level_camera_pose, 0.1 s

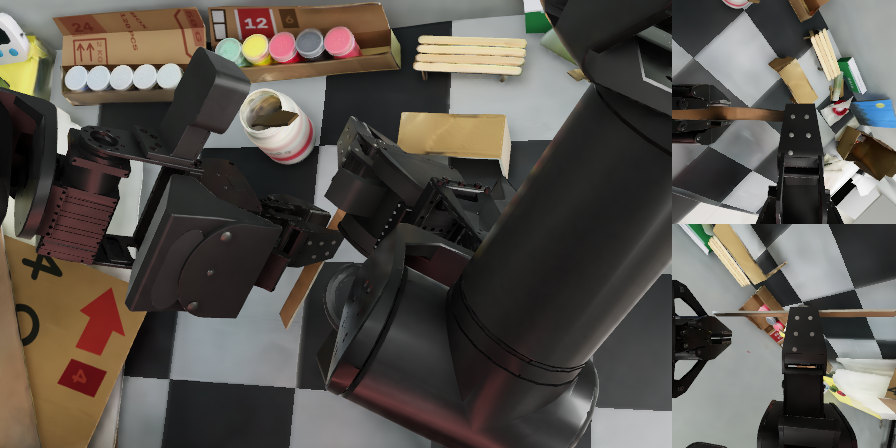R -181 644 263, -47 45 76, -65 -76 5, 0. L -231 702 204, 58 81 5, 55 -34 -76, 16. Camera 852, -28 92 28, 96 29 0
R455661316453545576435424505000 L442675301558581505555466424016

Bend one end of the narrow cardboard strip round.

R456663316452545576435424504000 L442675301558581505555466424000
